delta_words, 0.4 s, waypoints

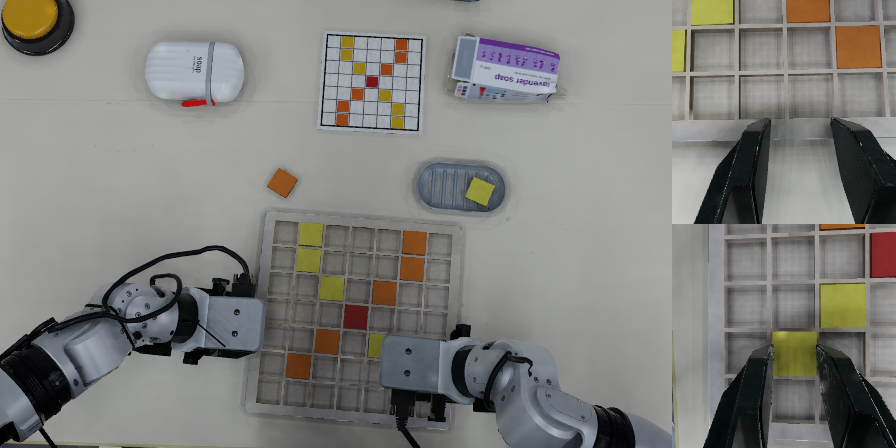R 60 843 -7, -52 85 -3, 8 9 99, 24. L -106 846 41, 59 80 -6, -10 0 -99, 34. Camera 864, -2 98 18, 100 2 0

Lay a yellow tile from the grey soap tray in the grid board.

R right 1 tipaway 0 close 7 L left 3 down 5 near 2 tipnear 1 ccw 1 tipleft 1
